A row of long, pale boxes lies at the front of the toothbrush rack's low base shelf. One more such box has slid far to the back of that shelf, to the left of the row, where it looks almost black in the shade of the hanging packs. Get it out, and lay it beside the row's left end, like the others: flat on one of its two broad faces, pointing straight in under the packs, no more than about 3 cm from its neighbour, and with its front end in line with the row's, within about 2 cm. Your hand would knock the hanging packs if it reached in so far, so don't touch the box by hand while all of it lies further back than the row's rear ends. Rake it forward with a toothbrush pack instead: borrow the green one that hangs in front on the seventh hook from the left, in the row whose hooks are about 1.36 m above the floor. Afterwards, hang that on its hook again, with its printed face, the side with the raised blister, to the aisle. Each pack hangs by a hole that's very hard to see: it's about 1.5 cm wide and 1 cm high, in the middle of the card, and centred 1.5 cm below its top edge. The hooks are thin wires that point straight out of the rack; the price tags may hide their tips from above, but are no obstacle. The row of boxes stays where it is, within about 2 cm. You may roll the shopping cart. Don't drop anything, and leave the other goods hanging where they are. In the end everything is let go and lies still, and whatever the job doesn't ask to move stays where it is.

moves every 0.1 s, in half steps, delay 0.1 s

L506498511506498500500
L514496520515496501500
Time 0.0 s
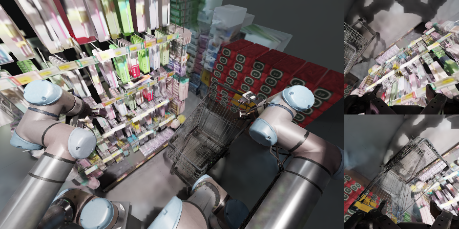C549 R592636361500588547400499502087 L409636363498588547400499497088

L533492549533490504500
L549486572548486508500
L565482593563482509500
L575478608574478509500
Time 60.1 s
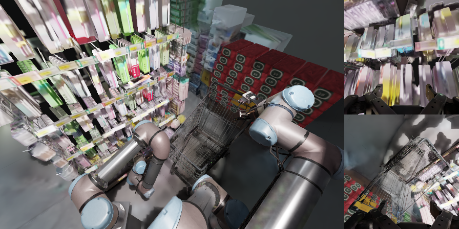C549 R592636361500588547400499502087 L423779404463540584408499460087

L450734481481512493500
L449734487483514494500
L448734491483516494500
L447734499485520494500
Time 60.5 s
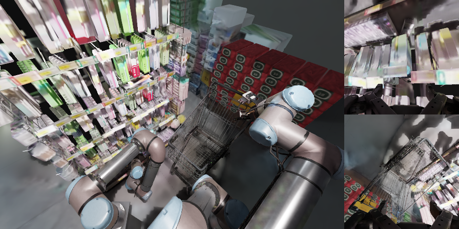C549 R592636361500588547400499502087 L417808402468547582406499465087

L445732505487522495500
L444730513486524497500
L442728518488526498500
L441726520488526498500
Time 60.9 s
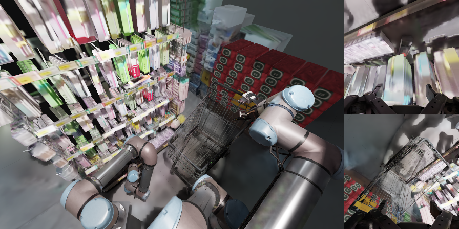C549 R592636361500588547400499502087 L410836403477553582404499473087

L442724523488526498500
L447700521490524498500
L452680518492522499500
L463638514494518498500
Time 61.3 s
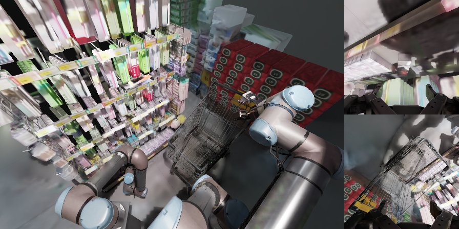C549 R592636361500588547400499502087 L404863406486557581401499484087

L472604511496514499500
L483566506496508499500
L490538505
L495520502
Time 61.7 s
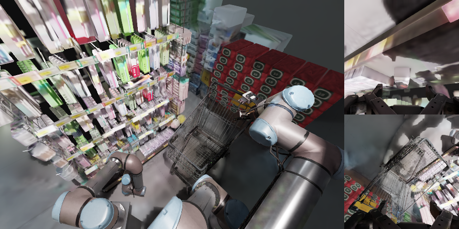C549 R592636361500588547400499502087 L400874407491558581401500489087

L497508501
L497504501
hold
hold
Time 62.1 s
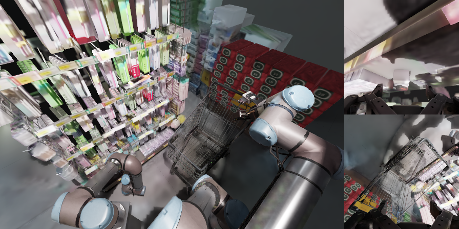C549 R592636361500588547400499502087 L400876407491559580401500489087

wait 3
L501506513504498501500
L502516524508498501500
L501534554516494502500
L501550577523492502500
L499554587523492502500
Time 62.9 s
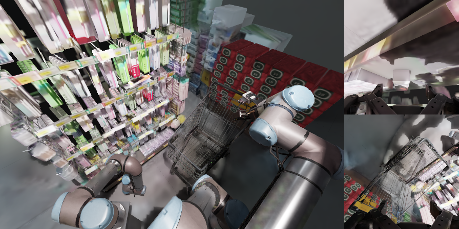C549 R592636361500588547400499502087 L400878411490555583401499488087

L497552591523492502500
L494546590516494502500
L493538587510496502500
L491530574506498500500
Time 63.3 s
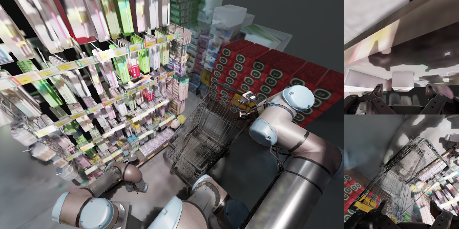C549 R592636361500588547400499502087 L400885422487548587401500485087

L492522561
L494514543
L496508526
L497504514500500500460
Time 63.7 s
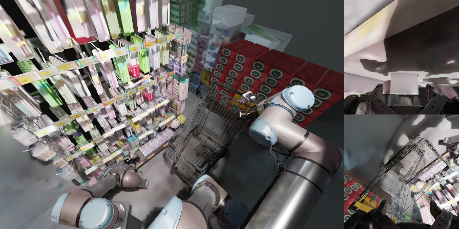C549 R592636361500588547400499502087 L399888429486547587401500484087

L500502506500500500460
L499502502500500500460
hold
L500500500500500500460
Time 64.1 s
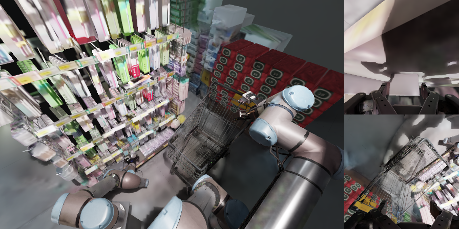C549 R592636361500588547400499502087 L399888430486547587401500484058

L500500500500500500460
L501500498500500500460
L501500498500500500460
L504496491500492500460
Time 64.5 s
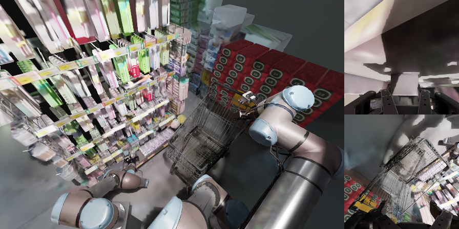C549 R592636361500588547400499502087 L399888430486547587401500484048

L508492486500484500490
L516484476500470500490
L521478467500458500490
L535474460500448500490
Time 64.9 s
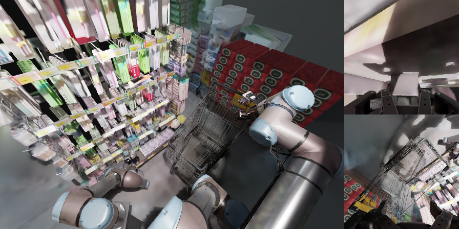C549 R592636361500588547400499502087 L400888428479547586403500476048

L544472457502442501490
L558474454502438501490
L568478451502436501490
L577482461504440501490
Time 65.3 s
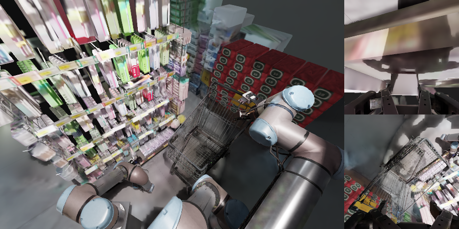C549 R592636361500588547400499502087 L405886422459548577412500453048

L583488472503444503490
L579494496503460503490
L573502515503474503490
L556510521504486501490
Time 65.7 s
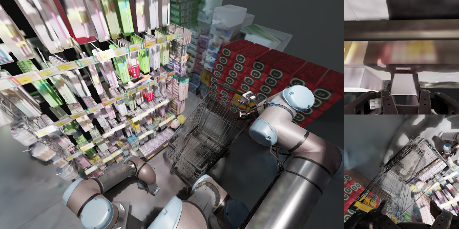C549 R592636361500588547400499502087 L414885419443548567424499435048

L539516521504492501490
L525512518
L512510509
L507506505
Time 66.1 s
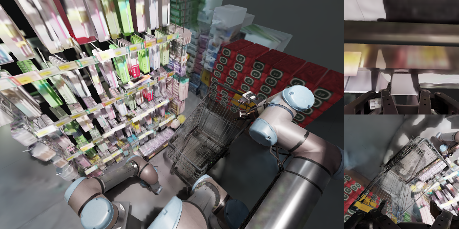C549 R592636361500588547400499502087 L418887421441547566426499433048

L503502503
hold
L502500501500500500514
L502498501500500500510
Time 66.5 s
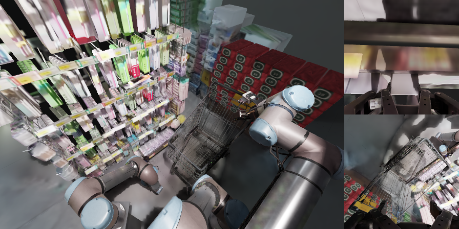C549 R592636361500588547400499502087 L419887421440546565426499433048

L502498501500500500510
L502498501500500500510
L510488491500500500506
L519476484
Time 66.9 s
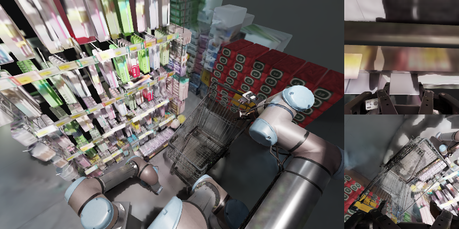C549 R592636361500588547400499502087 L419887421440546565426499433058

L534454466497500497500
L546436451494500493500
L555416440483500483517
L562400432471500474517
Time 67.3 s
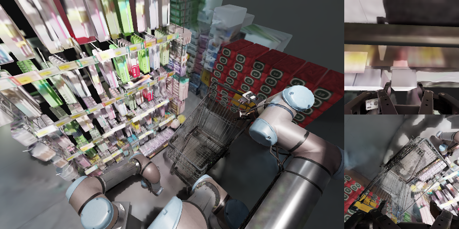C549 R592636361500588547400499502087 L423882417441549565426499433058

L559398435466500470526
L553400439465500468526
L541418449469500473515
L529438462476500478512
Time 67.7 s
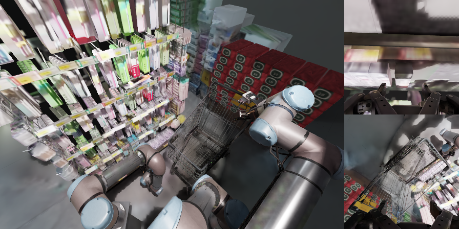C549 R592636361500588547400499502087 L430870409448564557426499433084

L520458476484500485500
L512476485491500490500
L507486494496500494500
L503494497
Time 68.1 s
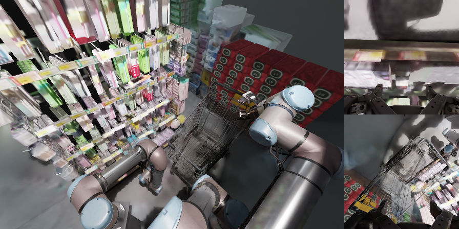C549 R592636361500588547400499502087 L432866406452570553426499433087

hold
hold
hold
hold
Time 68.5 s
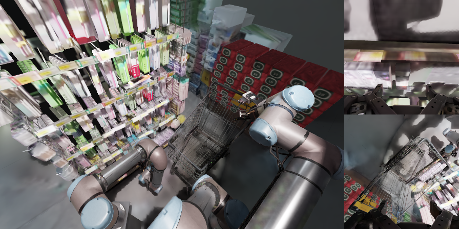C549 R592636361500588547400499502087 L432865406452571552426499433087

hold
hold
hold
hold
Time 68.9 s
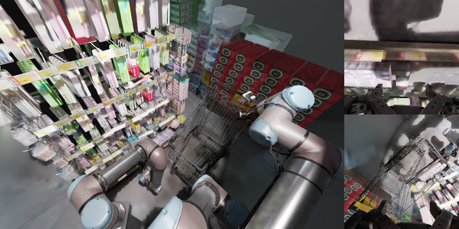C549 R592636361500588547400499502087 L432865406453571552426500433087

hold
hold
hold
hold
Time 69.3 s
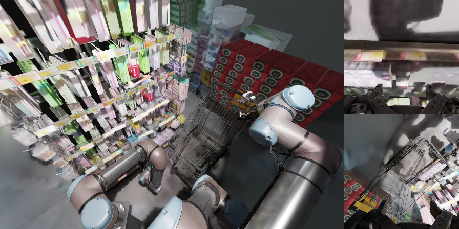C549 R592636361500588547400499502087 L432865406453571553426500433087

hold
hold
hold
hold
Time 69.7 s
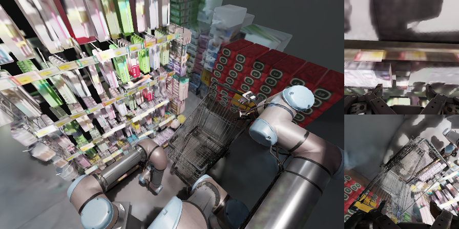C549 R592636361500588547400499502087 L432865406453571553426500433087

done
